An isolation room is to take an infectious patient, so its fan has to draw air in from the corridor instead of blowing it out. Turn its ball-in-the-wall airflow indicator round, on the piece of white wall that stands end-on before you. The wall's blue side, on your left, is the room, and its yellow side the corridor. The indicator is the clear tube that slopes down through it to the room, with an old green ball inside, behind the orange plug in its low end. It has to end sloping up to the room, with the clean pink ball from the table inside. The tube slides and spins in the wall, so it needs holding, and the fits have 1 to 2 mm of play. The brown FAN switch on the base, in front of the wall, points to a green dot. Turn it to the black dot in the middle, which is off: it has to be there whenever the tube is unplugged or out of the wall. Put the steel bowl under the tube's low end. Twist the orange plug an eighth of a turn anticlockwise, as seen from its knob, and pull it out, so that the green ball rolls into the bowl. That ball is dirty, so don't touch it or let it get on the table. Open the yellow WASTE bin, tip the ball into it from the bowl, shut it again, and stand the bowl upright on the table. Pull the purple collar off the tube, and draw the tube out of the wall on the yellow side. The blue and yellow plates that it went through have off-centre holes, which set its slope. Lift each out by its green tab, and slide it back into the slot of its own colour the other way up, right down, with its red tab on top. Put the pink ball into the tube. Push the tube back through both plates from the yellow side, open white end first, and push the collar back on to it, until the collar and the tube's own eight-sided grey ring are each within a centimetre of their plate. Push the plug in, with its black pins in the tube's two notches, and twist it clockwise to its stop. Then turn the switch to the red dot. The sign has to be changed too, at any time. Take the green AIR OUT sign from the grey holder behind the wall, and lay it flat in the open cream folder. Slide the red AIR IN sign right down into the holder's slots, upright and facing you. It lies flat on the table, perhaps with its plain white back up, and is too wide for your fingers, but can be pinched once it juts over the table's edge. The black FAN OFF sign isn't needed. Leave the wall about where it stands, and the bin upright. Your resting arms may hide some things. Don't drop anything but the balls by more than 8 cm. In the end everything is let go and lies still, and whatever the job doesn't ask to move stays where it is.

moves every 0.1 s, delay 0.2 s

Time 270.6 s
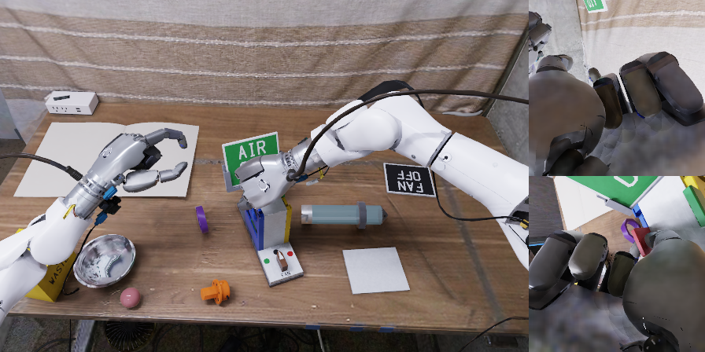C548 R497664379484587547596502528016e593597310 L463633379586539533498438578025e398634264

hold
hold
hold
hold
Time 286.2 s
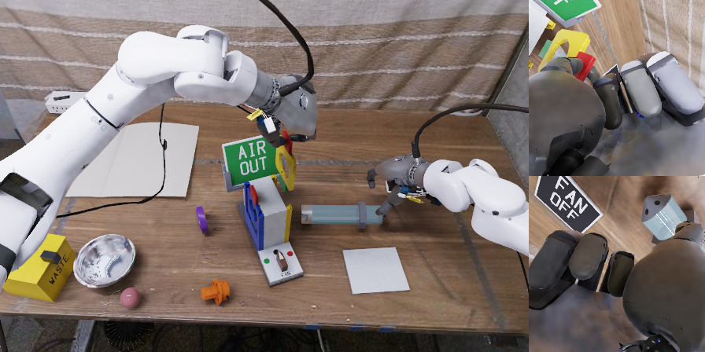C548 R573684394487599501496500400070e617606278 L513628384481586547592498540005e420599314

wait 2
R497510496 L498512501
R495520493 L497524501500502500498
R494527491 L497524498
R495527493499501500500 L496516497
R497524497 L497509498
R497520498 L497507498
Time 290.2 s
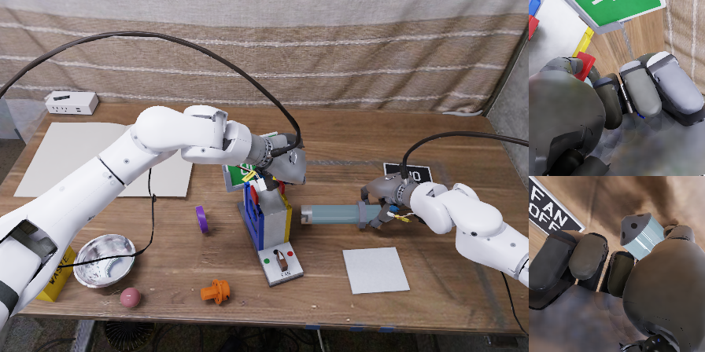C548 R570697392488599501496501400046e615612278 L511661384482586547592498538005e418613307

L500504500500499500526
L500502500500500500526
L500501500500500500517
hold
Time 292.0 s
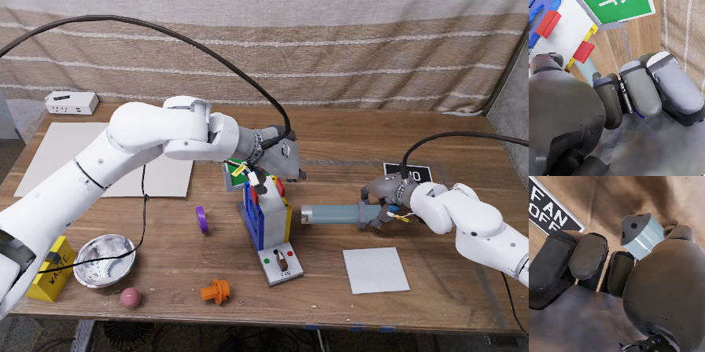C548 R570697391488599501496501400046e615612278 L504647376484589542588493547055e409613301

L468503484497494496505
L468511484497494496500
L469515484497494495500
L469517483497494495500
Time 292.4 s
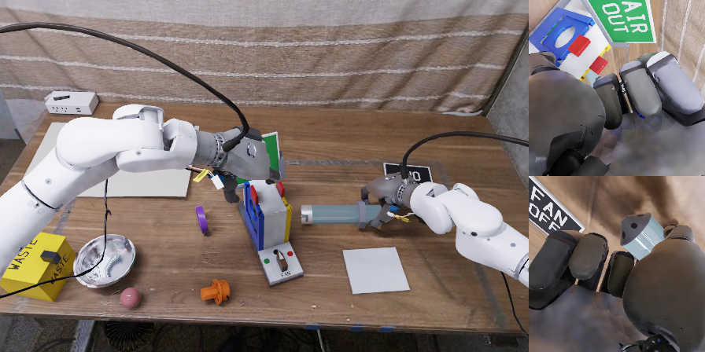C548 R570697391488599501496501400046e615612278 L492648369487592537583490554065e398615290

L469519483497495496500
L470519483497495497500
L470519484497494496500
L470519483497494496500
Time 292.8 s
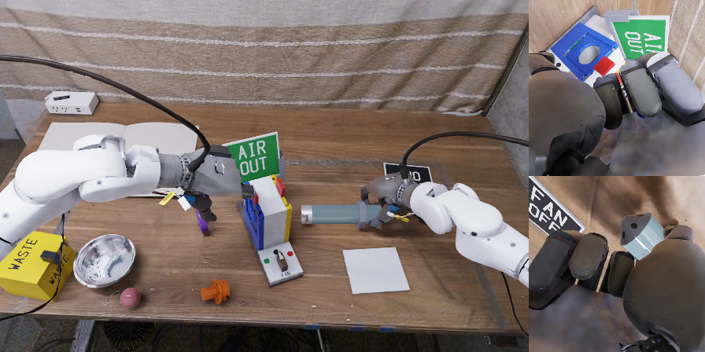C548 R570697391488599501496501400046e615612278 L479655363490594532578487562065e387614275

L469520483496495496500
L469520483496495496500
L468520484497494497500
L469520483497494497500
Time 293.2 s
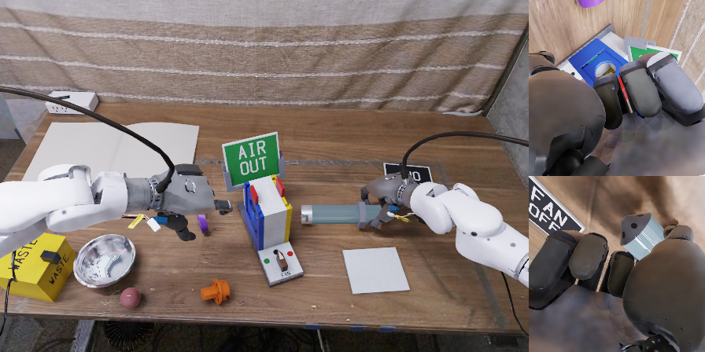C548 R570697391488599501496501400046e615612278 L469661358494596529573484567065e381610264

L470520482496495496500
L469521482496495497500e493489472
L468521484497494497500e496496471
L470520483497494496500
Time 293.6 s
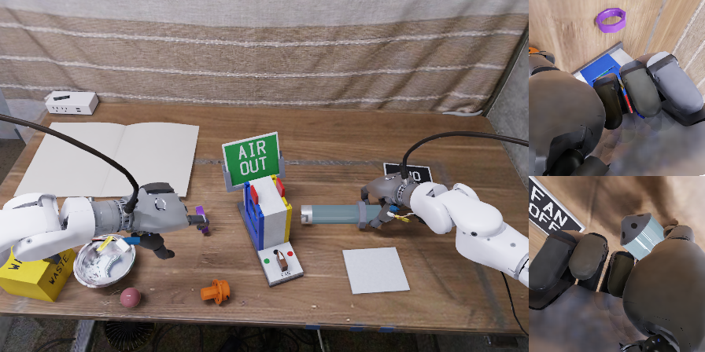C548 R571697391488599501496501400046e615612278 L456669351498597524566483573065e376603251

L469521483496494496500
L468521483496495497500e503511472
L469520483496495497500e505519470
L470518485497493495500
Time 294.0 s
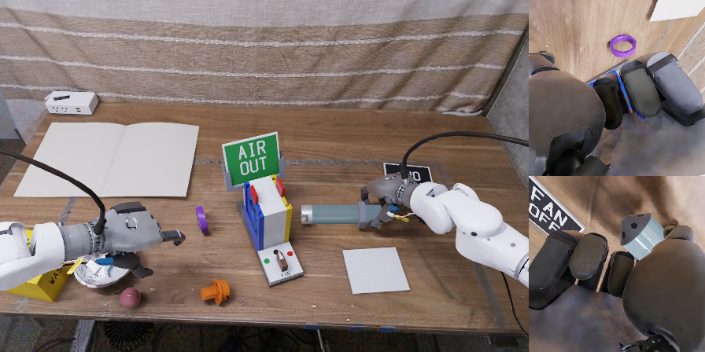C548 R571697391488599501496501400046e615612278 L445676345501598520560483578065e376604241

L471515487498494496500
L481511490498496498500
L485509492498497498500
L486507493499498497500
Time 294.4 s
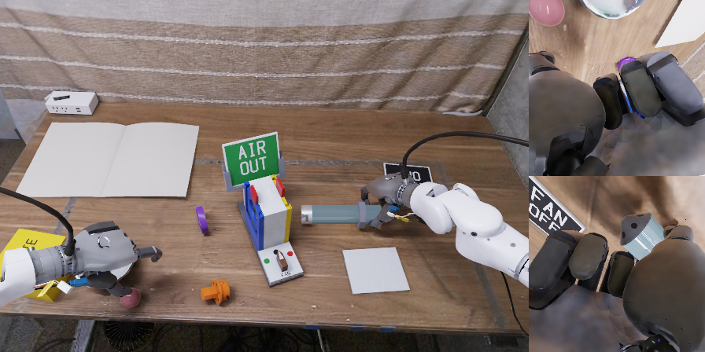C548 R571697391488599501496501400046e615612278 L436682340504598517554483583065e377607234

L485509493499497498500
L488507494499497499500
L491505495
L493503496499499499500
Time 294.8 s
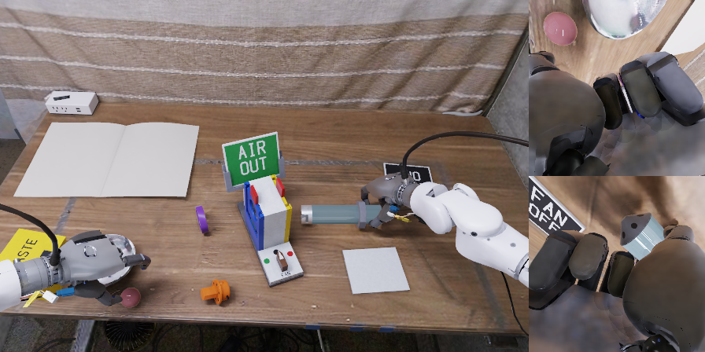C548 R571697391488599501496501400046e615612278 L432685338506598516550483585065e378608231

L494503497
L494503497499499498500
L494503497
L494503497500499499500
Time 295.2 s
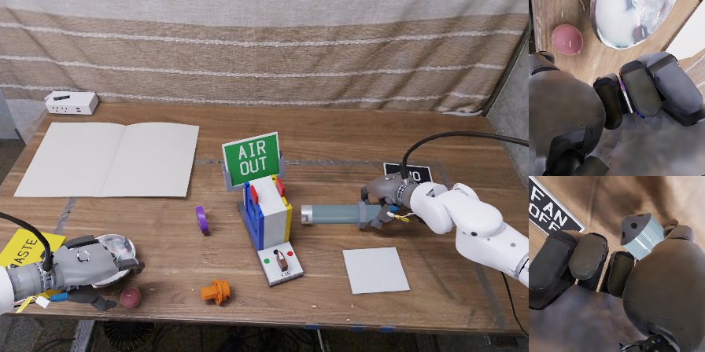C548 R571697391488599501496501400046e615612278 L429686336507599515549483585065e378608230

L497501499
hold
hold
hold
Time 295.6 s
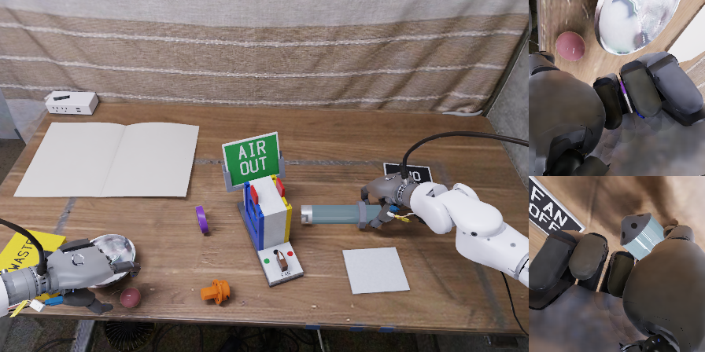C548 R571697391488599501496501400046e615612278 L427687336508599515548483586065e378609229

L502509501
L503518502
L503517501
L503514501
L503513502
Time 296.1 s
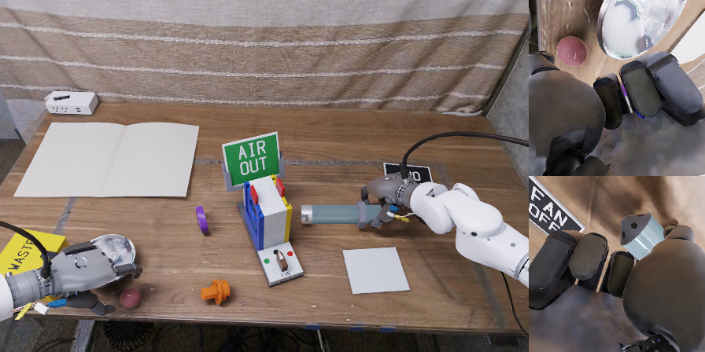C548 R571697391488599501496501400046e615612278 L428692336508599515549483586065e379610231

L503514502
L502509501
L501507501
L501507502
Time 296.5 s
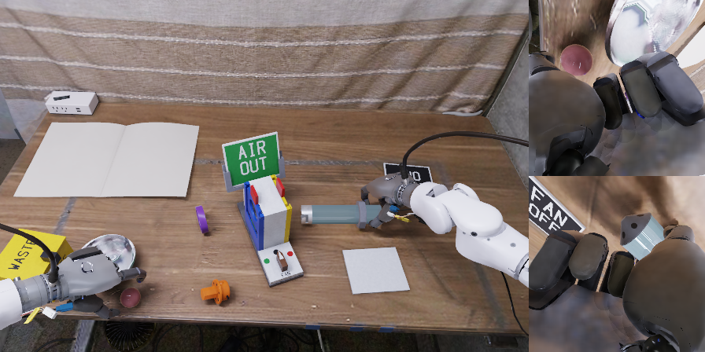C548 R571697391488599501496501400046e615612278 L429696337508599515549483586065e379612232

L502508502
L502508502
L501508501
L501506501
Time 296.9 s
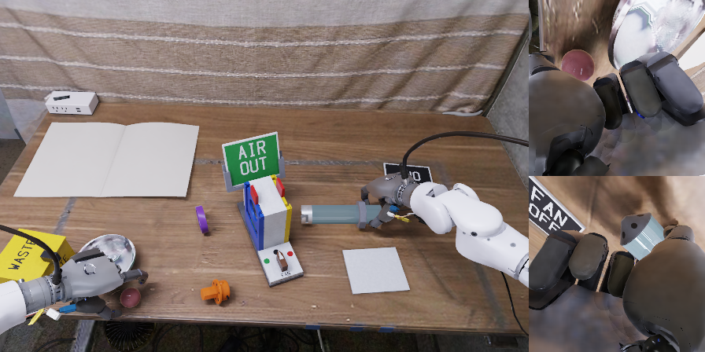C548 R571697391488599501496501400046e615612278 L429699337508598515549483586065e380614233

L501502501500499499460
L501500501500499499460
L500500500500500500460
L500501499500500500465
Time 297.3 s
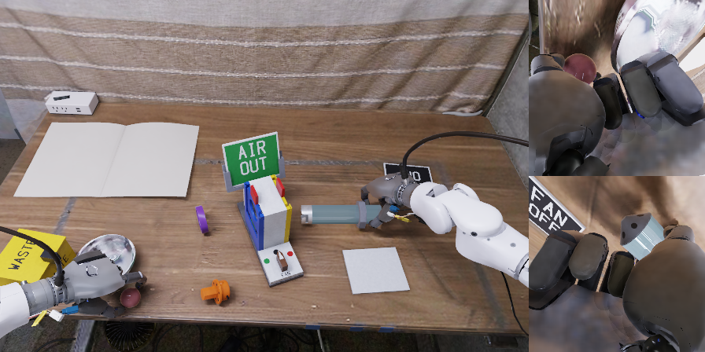C548 R571697391488599501496501400046e615612278 L429700338508598516548482586038e380614233

L500501500500500500465
L500500500500500500465
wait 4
R499482500500501502490 L502483501
R498465499500501503490 L504466502
R497464501503501507490 L513463508499501499490
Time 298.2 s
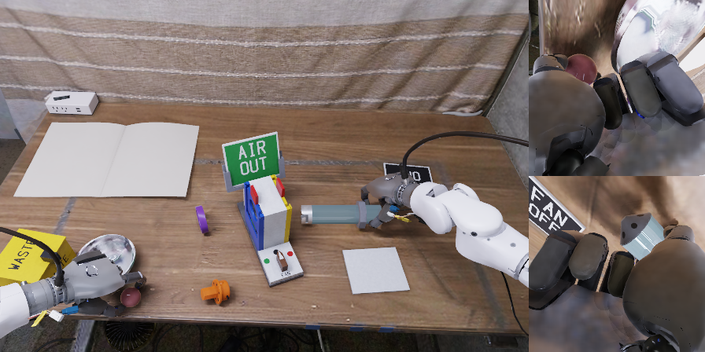C548 R569696389486599498495498400046e616610276 L430697337509598515548483586038e380613233

R496472504505502511490 L521470511499502497490
R497484500504502511490 L525476512499503497490
R496488497504502511490 L526478513499503497490
R495487498504502512490 L527477514499503496490
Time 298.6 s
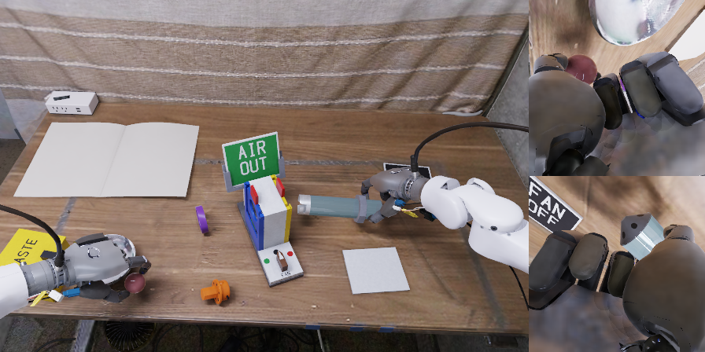C548 R567688388474596501494499400046e619607274 L436686341512598513548482586038e379611235

R495488498503502511490 L528477514499503496490
R496488498503502511490e502503487 L528478514499502496490
R496487498504502512490e502505486 L529477515499502496490
R495489498504503512490 L528477515499502496490
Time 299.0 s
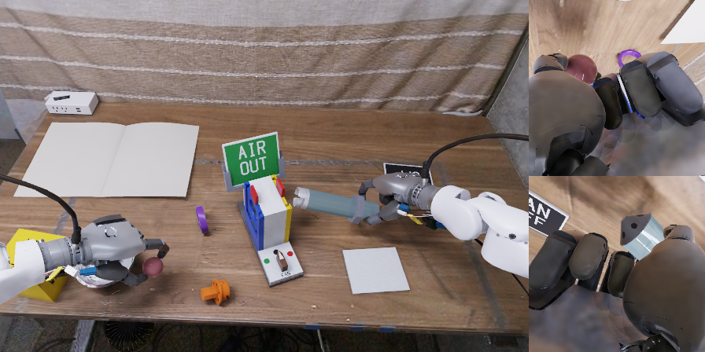C548 R564685385458591504492501400046e621606269 L447678346518598511550482585038e379612242

R494492496503502512490 L529477515499503496490
R495490496503502512490 L529477515499503496490
R496488498503502512490 L529476515499502496490
R496489498503503512490 L529476515499502496490
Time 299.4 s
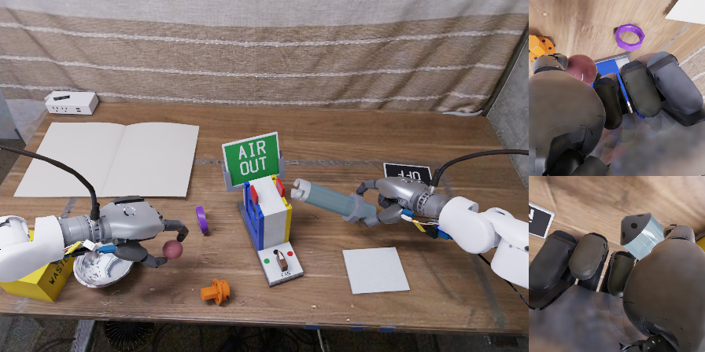C548 R560682383442581508489502401046e621607265 L457670351523597507551481584038e380614249

R495489498503503512490e498510489 L529476515499503496490
R495489497503502511490e497512489 L529476515499503496490
R493489497503502513490 L529476515499502496490
R493490497503502513490 L529476515499502496490
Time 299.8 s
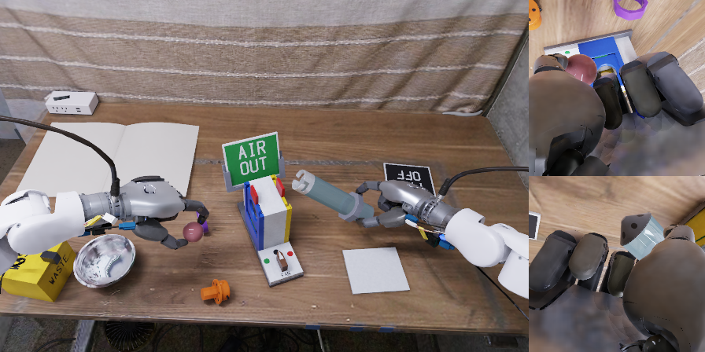C548 R558679380430571511486502401046e621609262 L468661357529596504553480583038e384618258

R494490498503503512490 L529476515499502496490
R493489498503503512490 L529476515499502495490
R492488497503502513490e494515491 L529476515499502495490
R492489497503502513490e492517491 L528477514499502496490
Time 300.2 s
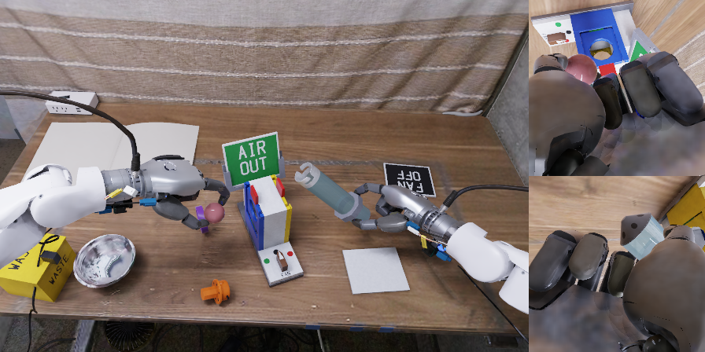C548 R554676378419557514483501401046e620613259 L479652362534594502554479582038e388621267

R493489498503503513490 L528477515498502496490
R493489498503503513490 L529476515498503496490
R493488498504503513490 L529476515499503496490
R497492500503502508490 L529476514499502496490
